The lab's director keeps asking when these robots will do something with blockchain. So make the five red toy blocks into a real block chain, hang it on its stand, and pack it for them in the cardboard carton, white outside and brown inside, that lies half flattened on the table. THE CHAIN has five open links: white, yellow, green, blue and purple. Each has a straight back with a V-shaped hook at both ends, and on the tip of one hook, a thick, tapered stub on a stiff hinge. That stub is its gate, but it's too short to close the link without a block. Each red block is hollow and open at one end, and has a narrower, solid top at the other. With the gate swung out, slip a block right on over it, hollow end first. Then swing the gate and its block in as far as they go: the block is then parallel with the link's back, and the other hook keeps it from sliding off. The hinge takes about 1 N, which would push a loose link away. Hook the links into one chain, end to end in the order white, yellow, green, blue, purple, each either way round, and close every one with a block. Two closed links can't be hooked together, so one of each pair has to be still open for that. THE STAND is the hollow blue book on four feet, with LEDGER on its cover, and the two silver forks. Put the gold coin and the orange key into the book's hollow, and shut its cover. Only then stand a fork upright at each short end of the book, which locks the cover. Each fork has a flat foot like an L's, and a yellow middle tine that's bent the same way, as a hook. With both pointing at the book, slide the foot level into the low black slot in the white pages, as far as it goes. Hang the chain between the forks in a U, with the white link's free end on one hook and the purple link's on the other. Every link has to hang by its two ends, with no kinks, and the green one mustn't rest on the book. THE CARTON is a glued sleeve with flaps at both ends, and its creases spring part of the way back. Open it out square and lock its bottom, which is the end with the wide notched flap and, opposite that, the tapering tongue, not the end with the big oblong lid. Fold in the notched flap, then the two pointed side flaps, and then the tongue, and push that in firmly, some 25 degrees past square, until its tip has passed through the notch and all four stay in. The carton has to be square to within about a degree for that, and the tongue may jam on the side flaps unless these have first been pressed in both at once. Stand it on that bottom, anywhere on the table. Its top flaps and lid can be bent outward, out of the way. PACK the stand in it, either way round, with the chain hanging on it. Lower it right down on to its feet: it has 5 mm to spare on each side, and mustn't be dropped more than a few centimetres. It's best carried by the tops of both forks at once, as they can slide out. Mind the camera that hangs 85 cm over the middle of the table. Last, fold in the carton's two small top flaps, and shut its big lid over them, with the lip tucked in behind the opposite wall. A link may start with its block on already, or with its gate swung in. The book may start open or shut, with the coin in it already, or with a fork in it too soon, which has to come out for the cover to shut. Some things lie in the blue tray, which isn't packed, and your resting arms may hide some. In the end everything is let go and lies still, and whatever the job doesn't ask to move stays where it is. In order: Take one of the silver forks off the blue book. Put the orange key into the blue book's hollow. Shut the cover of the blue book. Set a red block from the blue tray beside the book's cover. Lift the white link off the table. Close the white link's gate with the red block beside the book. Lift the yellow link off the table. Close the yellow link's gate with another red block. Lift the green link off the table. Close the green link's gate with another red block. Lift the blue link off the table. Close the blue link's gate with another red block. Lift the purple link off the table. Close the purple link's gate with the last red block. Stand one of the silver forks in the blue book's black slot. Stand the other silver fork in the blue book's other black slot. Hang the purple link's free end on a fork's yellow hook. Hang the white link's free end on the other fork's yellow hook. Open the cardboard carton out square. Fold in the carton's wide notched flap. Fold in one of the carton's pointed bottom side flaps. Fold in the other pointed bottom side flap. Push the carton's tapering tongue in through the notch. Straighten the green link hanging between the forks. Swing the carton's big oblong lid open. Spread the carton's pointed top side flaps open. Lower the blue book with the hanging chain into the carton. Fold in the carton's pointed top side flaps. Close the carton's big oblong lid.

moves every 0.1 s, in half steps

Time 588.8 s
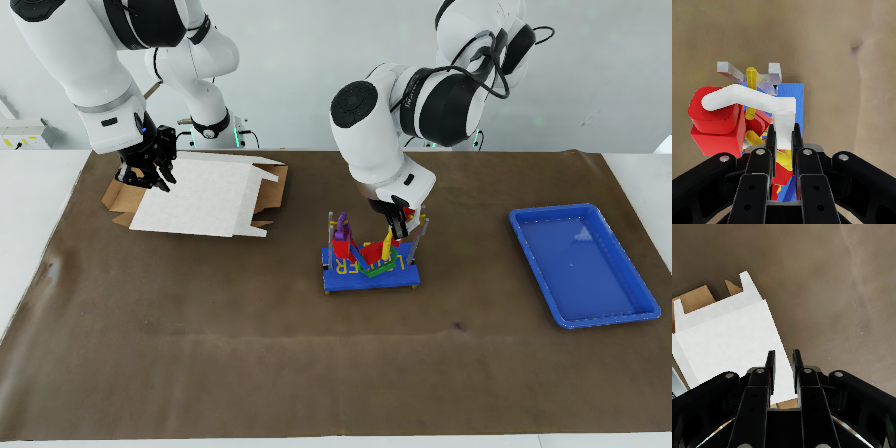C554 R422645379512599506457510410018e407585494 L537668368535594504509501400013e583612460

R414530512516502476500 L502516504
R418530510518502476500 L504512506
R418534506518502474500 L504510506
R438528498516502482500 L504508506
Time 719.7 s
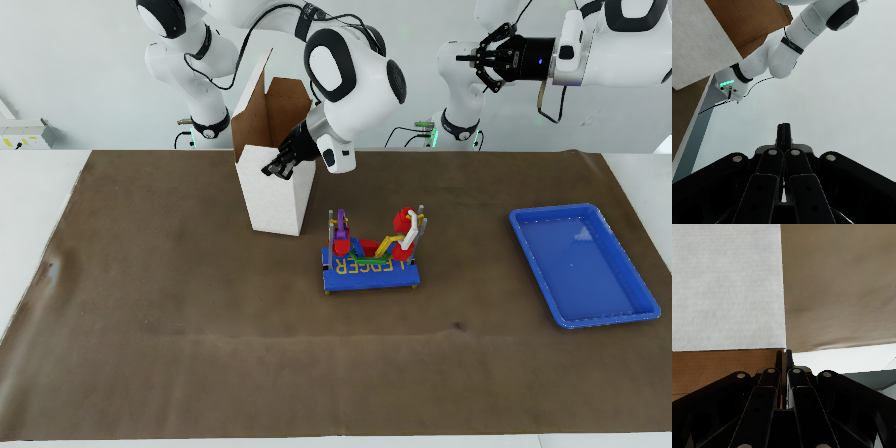C554 R466660402431571510483497402004e428598471 L565614439414526544496411545000e623586525

R492500496500506504497 L498500500500500500532
R494488500500510502497 L498500500500500500532
R494482504500522500497 L498500500500500500530
R492478510500534500497 L500500500500498500517
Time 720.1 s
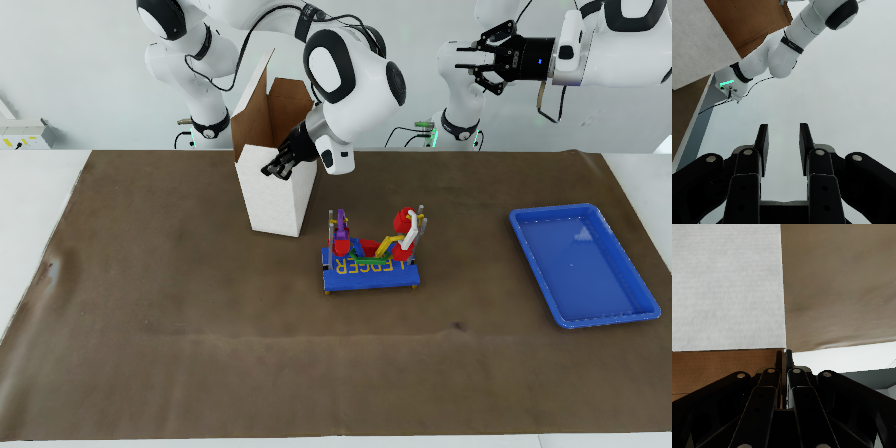C554 R465659402431571512479496402004e428599470 L565614439414526544496411545029e623586525

R492478516502546500497
R494482520502552500497
R498488524502556500497
R500490526502558500497
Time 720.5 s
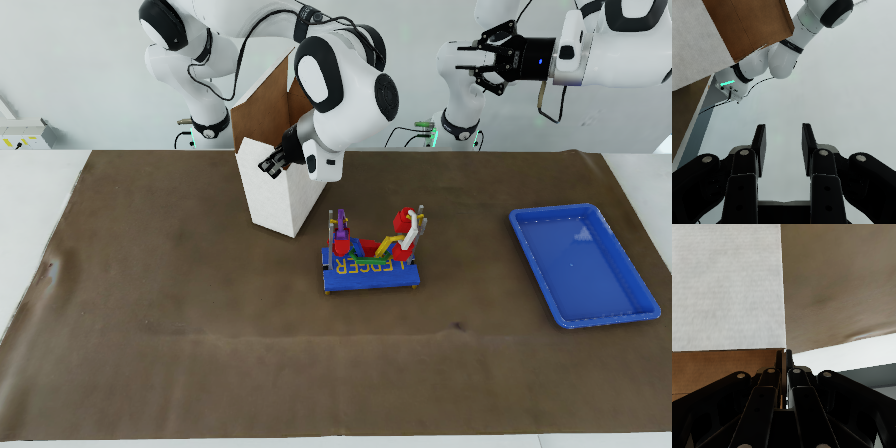C554 R464658404436571528456496410004e429603466 L565614439414526544496411545031e623586525

R500490530502558500497
R500486532502556500497
R502484536502556500497 L484502498498500500500
R502482540502556500497 L470502496496500500500
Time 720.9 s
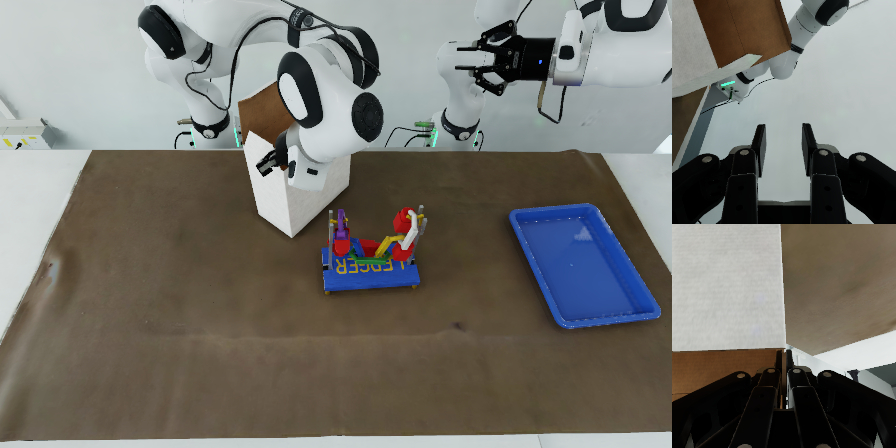C554 R465659408446572545433496426004e428605463 L564615438414527543496411546031e622586525

R504482542502558500497 L446504494492500500500
R502482544502558500497 L426504490488500500500
R502482548502558500497 L412504488486500502500
R502480550502556500497 L406502488484502504500
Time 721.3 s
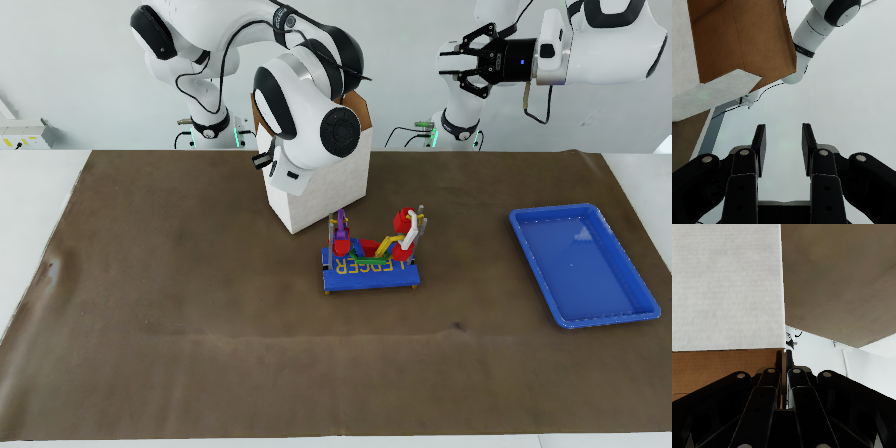C554 R468659414462571559415498448004e426605462 L555616436414532541493414551031e621586525

R502480554500552502497 L408502490484502504500
R500482554498548502497 L418502490486502506500
R496486552498540504497 L432500492488502506500
R498488554498538504497 L446498494490502506500
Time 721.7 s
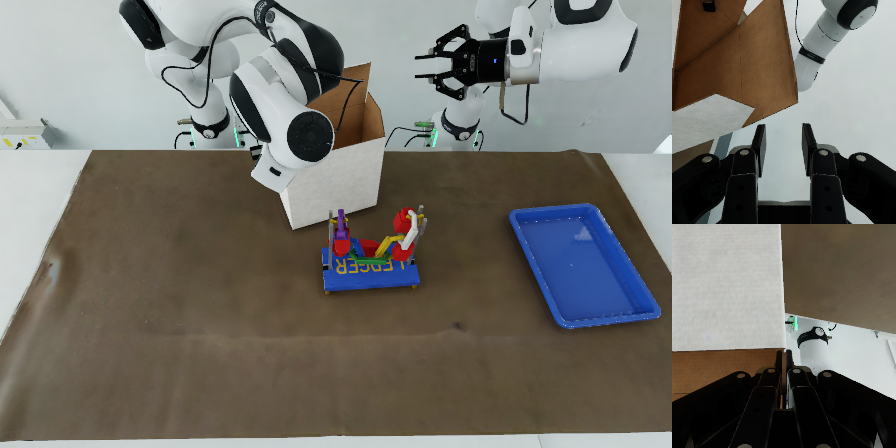C554 R471658418477571567405498469004e422602464 L543617435415535539492418557031e620585525

R498492554498536504497 L456496494492502506500
R498494550498532502497 L462496494494502506500
R494498544498526502497 L472494496496502508500
R490502540498522502497 L480494496498502508500
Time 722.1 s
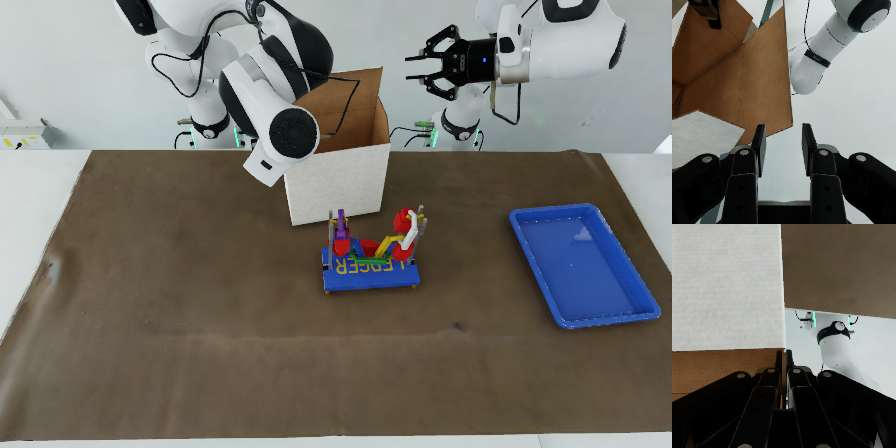C554 R473659422485571569402498482004e419598468 L539618434415537538492420559031e619585525

R490504536498520502497 L488494498500502508500
R490502530500516502497 L490494498500502506500
R490502528500512502497 L490494498500502506500
R490508526500512502497 L490494498500502506500
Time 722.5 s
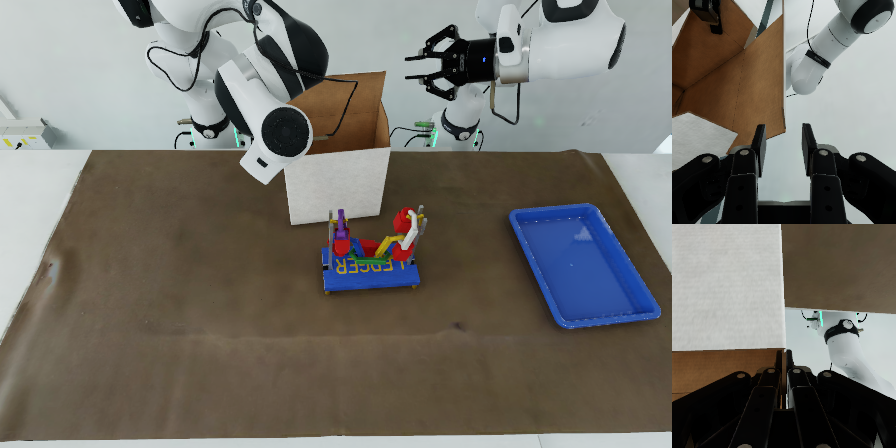C554 R474659424489571569401497487004e418596471 L539618434415537538492420559031e619585525

R490510524500510502497 L490494498500502506500
R490510524500508500497 L490494498500502506500
R490510522500508500497 L490496498500502506500
R490510522500506500497 L494498496
